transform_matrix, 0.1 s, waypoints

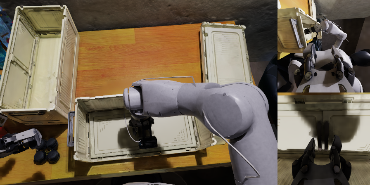R 332 -9 66, -26 -2 -97, -2 100 -1, 41. L 297 313 332, 36 -92 -12, 0 -13 99, 50. Camera 172 19 938, 35 -3 -94, -9 -100 0
right matrix: -0.965 -0.020 -0.260 0.332 -0.016 1.000 -0.016 -0.009 0.260 -0.011 -0.965 0.066; gripper: 0.041
left matrix: 0.931 0.005 0.364 0.297 0.361 -0.128 -0.924 0.313 0.042 0.992 -0.121 0.332; gripper: 0.050

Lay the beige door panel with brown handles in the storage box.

right matrix: -0.965 -0.023 -0.261 0.332 -0.020 1.000 -0.017 -0.008 0.261 -0.011 -0.965 0.054; gripper: 0.000
left matrix: 0.933 0.000 0.359 0.297 0.356 -0.132 -0.925 0.313 0.048 0.991 -0.123 0.333
